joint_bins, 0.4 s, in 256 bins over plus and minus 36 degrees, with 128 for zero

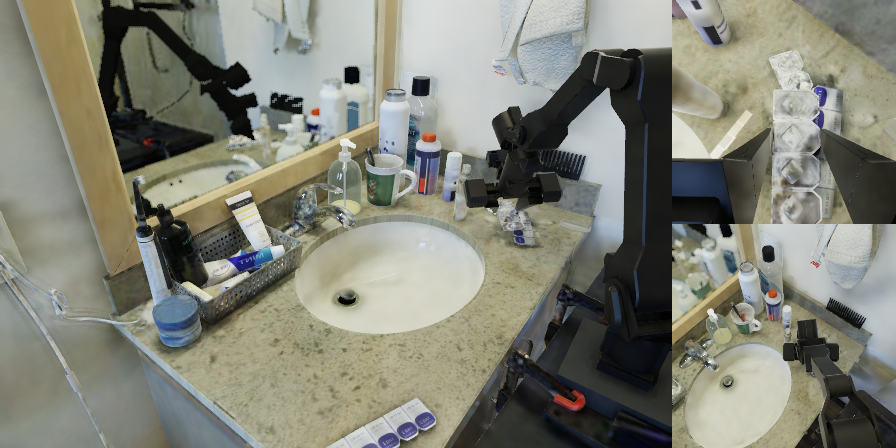R joints -45 113 64 -12 10 6, 294 -334 48, 21 -46 -86, -81 -57 11, 41. Camera 37 577 524, 54 -67 -51, -78 -62 -1

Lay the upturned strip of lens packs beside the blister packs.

129 88 107 108 129 129 92
